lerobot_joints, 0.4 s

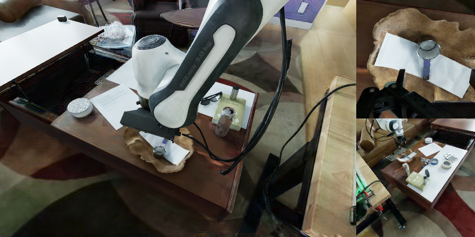R joints 27 64 -4 -93 9 157 89, 582 246 155, -1 0 -100, 95 31 -1, 87. Camera 331 504 673, 36 -54 -76, -81 -59 4
{"j1.pos": 27.4, "j2.pos": 63.7, "j3.pos": -4.0, "j4.pos": -92.7, "j5.pos": 9.0, "j6.pos": 156.6, "j7.pos": 89.1, "grip.pos": 99}

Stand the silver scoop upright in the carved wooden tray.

{"j1.pos": 27.3, "j2.pos": 64.3, "j3.pos": -4.0, "j4.pos": -92.1, "j5.pos": 9.0, "j6.pos": 156.7, "j7.pos": 89.1, "grip.pos": 100}
